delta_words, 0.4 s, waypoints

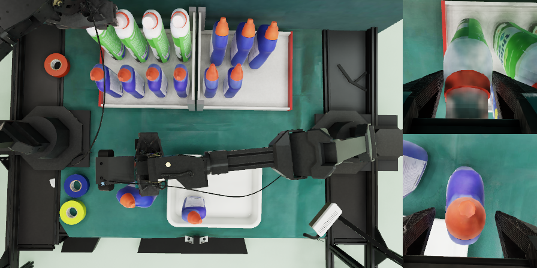R -139 704 -55, -29 96 -1, -2 0 100, 60. L -253 630 291, -1 98 20, 100 1 -1, 45. Camera 854, 2 100 3, 100 -2 0

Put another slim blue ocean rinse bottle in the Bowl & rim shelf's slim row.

R left 6 down 12 tipaway 0 close 60 L down 9 near 2 tipaway 0 open 13
